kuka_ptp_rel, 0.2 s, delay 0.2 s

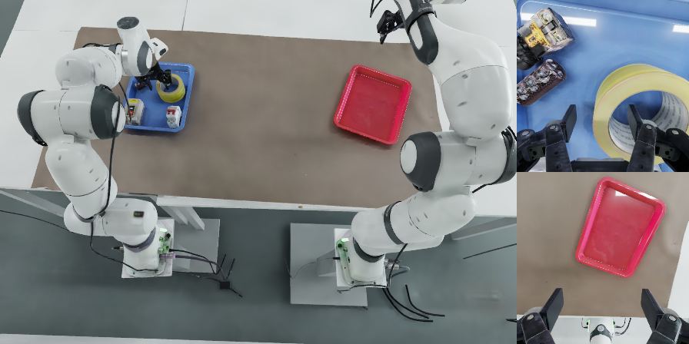R joints 0 0 -1 -86 -1 85 -1, 547 -411 386, -3 -1 -100, 2 -100 1, 88. L joints -4 16 0 -117 -1 135 -4, 591 421 35, 0 0 -100, 9 -100 0, 64. Camera -183 -6 1142, 35 0 -94, 4 -100 2

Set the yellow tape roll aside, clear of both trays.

L: GRIP(23.8)
